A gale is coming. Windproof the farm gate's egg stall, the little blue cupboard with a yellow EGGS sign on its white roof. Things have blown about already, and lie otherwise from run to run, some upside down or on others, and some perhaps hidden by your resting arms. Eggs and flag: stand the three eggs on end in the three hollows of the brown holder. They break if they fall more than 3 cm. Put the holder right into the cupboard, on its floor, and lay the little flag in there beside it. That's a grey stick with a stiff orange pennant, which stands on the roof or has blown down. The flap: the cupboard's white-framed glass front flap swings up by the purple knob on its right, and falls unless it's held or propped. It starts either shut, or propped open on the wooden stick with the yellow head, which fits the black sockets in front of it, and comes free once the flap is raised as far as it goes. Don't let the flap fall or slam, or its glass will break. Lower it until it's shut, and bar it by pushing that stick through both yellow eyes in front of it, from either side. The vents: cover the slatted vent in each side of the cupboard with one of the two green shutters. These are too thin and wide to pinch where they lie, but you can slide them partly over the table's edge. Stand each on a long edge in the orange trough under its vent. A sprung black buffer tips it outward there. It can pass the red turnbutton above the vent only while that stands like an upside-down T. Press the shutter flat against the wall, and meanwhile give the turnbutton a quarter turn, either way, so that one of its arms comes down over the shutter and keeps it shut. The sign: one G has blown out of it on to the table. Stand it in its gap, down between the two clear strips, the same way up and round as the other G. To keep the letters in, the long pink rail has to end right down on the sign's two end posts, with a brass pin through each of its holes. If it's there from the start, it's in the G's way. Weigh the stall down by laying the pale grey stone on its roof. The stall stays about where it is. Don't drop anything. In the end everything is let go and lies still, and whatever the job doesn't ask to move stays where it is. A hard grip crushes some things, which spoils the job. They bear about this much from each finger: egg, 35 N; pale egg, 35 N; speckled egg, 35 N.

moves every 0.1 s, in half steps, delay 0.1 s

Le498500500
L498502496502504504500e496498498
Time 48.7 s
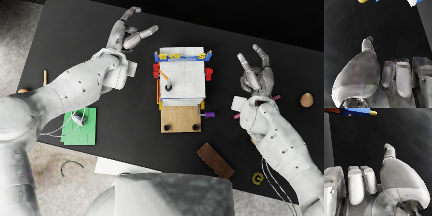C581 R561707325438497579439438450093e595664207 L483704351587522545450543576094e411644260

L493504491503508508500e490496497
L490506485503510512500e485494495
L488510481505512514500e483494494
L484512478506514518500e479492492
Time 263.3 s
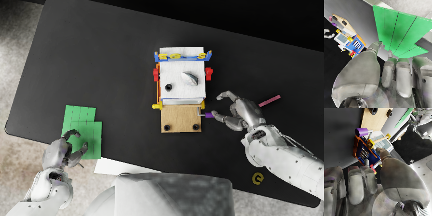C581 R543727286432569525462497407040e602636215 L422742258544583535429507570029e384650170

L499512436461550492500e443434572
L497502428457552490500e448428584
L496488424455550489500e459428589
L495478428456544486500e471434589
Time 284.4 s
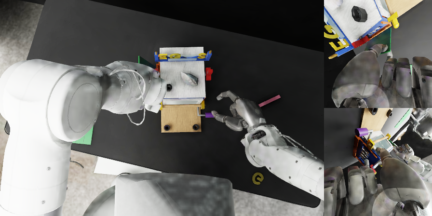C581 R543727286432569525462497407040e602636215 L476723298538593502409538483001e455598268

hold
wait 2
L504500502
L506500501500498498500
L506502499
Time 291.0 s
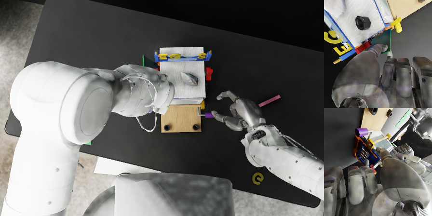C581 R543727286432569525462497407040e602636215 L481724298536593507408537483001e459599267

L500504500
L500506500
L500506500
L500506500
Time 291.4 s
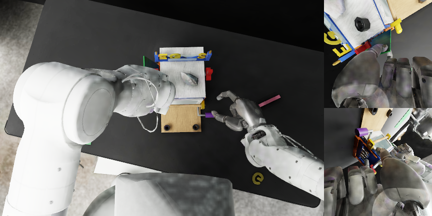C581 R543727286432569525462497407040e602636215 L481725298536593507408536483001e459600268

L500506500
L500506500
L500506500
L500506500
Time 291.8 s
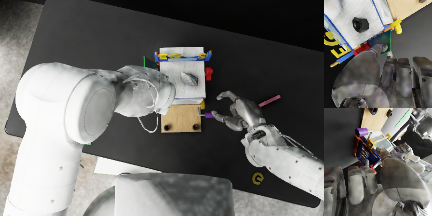C581 R543727286432569525462497407040e602636215 L481726298536593507408536483001e460601268

L498506500
L498506500
L500506500
L500506500
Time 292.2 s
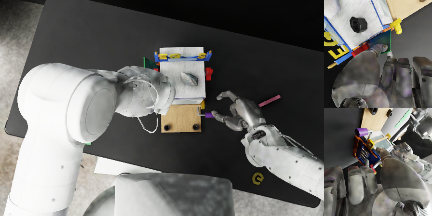C581 R543727286432569525462497407040e602636215 L481727298536593507408536483001e460602268

L500504500
L500504500
L500506498
L500508498
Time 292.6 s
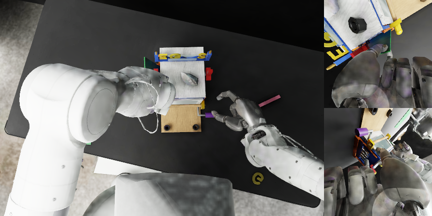C581 R543727286432569525462497407040e602636215 L481728298536593507408537483001e460603268

L500506500
L498504500
L498506498
L500506498
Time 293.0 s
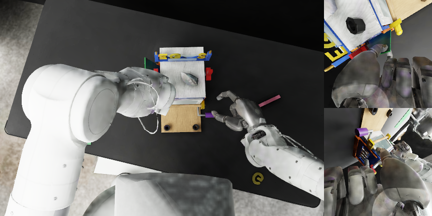C581 R543727286432569525462497407040e602636215 L481729298536593507408537483001e460604268

L500504498
L500500500
hold
hold
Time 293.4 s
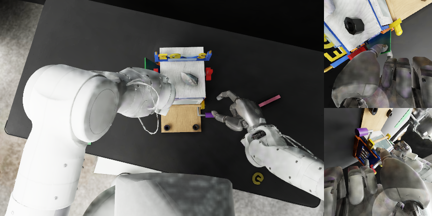C581 R543727286432569525462497407040e602636215 L481730298536593507408536483001e460605268

hold
L500502498
L500504498500500496500
L500506498
L500500500
hold
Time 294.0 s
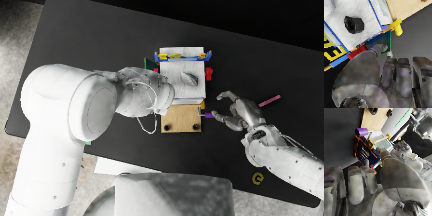C581 R543727286432569525462497407040e602636215 L481730298537593507409538483001e459605268

L500500498
L500498498
hold
L500498498500498502516
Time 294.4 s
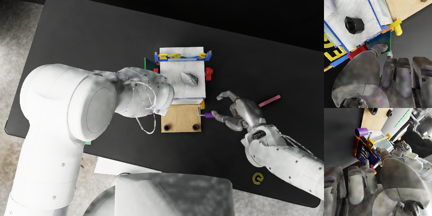C581 R543727286432569525462497407040e602636215 L481730298537592507409538483001e459605268

L500500500500498502516
L500500502500500500509
hold
hold
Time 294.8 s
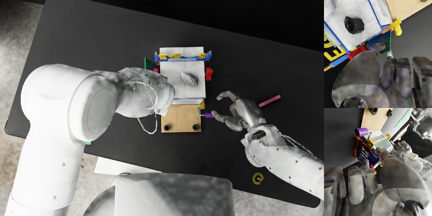C581 R543727286432569525462497407040e602636215 L481730298537593507409537482013e459604268

hold
L489480493
L478462486
L474456487500500500509
L475454489500500500509
L459452488500500500531
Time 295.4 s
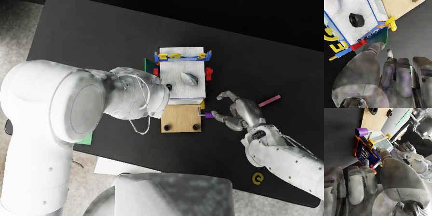C581 R543727286432569525462497407040e602636215 L477722295537593506409537483019e455597268

L442450486502500500528
L467470491502500498513
L494492501e502490496
Le510498497
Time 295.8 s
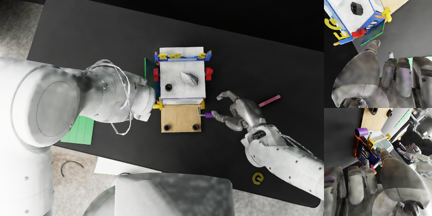C581 R543727286432569525462497407040e602636215 L469715292537593507409538483047e449588266

hold
hold
hold
L505506493498500498500e496506502
L521524474493504491500e479522512
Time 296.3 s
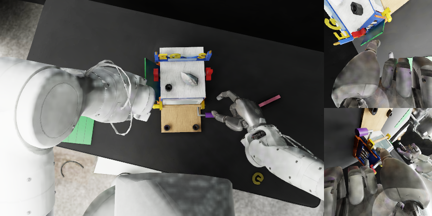C581 R543727286432569525462497407040e602636215 L469715292538592507409538483047e449589266

L539542450486508481500e454544523
L553550432483508472500e430564525
L563546427484506461500e410580521
L562536435488504457500e395592511
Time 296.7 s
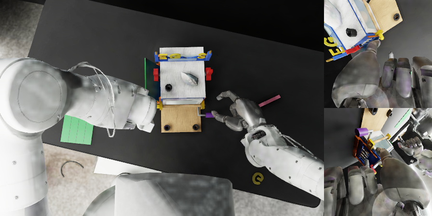C581 R543727286432569525462497407040e602636215 L479723281554584495416552484047e438599269

L552522457495498454500e383598494
L533510485503490455500e377596474
L504500516510484461500e377586454
L468494539519478468500e379570436
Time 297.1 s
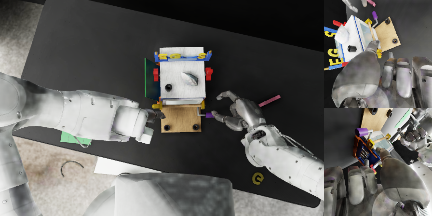C581 R543727286432569525462497407040e602636215 L490726275579561497439578484047e414619267

L437490555526476477500e388552425
L410488559527478489500e402530422
L399488555526480497500e420514426
L404488544524484502500e437502436
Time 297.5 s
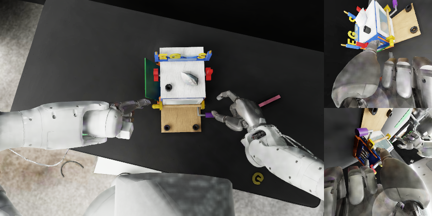C581 R543727286432569525462497407040e602636215 L479723286586548518453588491047e392629254

L423488530519488504500e457496452
L451492517510494503500e475496470
L482498506e491498489
hold
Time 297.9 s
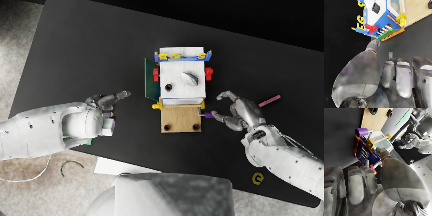C581 R543727286432569525462497407040e602636215 L463721293583546532452588500047e383629243

hold
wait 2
L507502505500498498500e502506502
L523504524501498490500e511522507
L542506542500494480500e519540510
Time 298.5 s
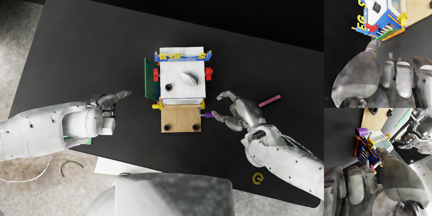C581 R543727286432569525462497407040e602636215 L464721295584544533454589500047e383631243

L556508553497490472500e525558508
L556510559497486466500e528568501
L544514556496482464500e529572493
L529514547495482466500e527566485
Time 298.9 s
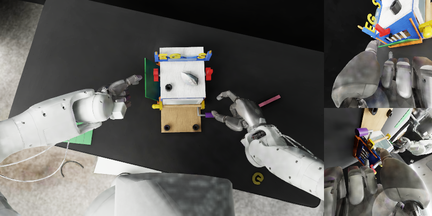C581 R543727286432569525462497407040e602636215 L475722308588524541475597496047e388642244

L516516535493484475500e520552484
L506512519496488484500e513532489
L503506506499496494500e506512495
hold
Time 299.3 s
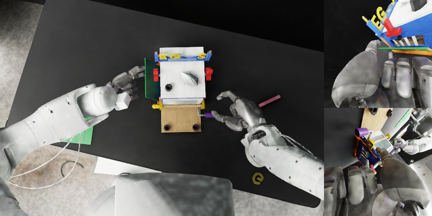C581 R543727286432569525462497407040e602636215 L478724315586512549492599491047e392652241

hold
hold
hold
L506500499500498500512
L512500499498498500512
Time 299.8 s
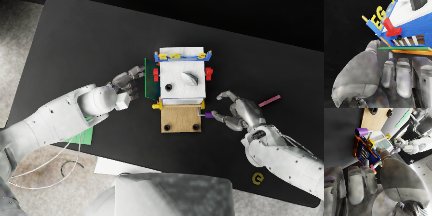C581 R543727286432569525462497407040e602636215 L478724315586511549492599491047e392652241

L514500499498500498496
L514498501500500496493
L514496501
L510498501500500498500
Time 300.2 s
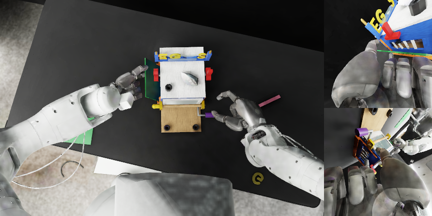C581 R543727286432569525462497407040e602636215 L481724315586510550493599491053e394653242

L508498501500500496500
L510498501
L510500501
L510500501500500498500
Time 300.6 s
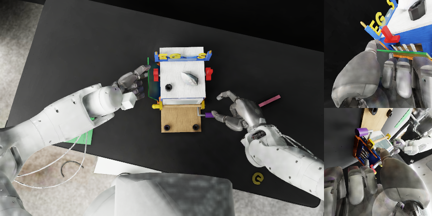C581 R543727286432569525462497407040e602636215 L483723315586509550495599490053e395654242

L508498501
L504498502
L504500502500498498500
L506500499500498496500
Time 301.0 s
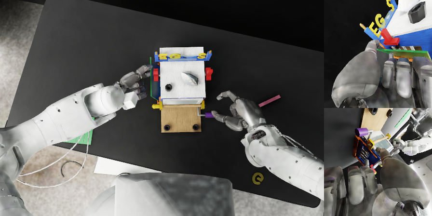C581 R543727286432569525462497407041e602636215 L484723315586508550496599490053e396654243

L506500499
L506500501500500496500
L506498501
L506500499500500496500
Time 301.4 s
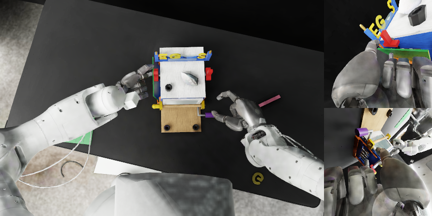C581 R543727286432569525462497407041e602636215 L486723315586505550499600490053e396655242

L506500499
L506500499500500498500
L506500501500498496500
L506498501
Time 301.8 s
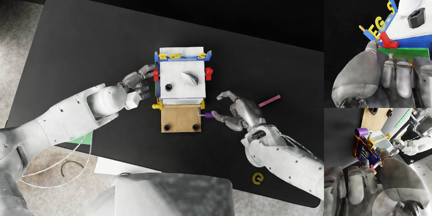C581 R543727286432569525462497407041e602636215 L487723315586504550502599490053e397656242

L506498499500500496500
L506500499
hold
hold
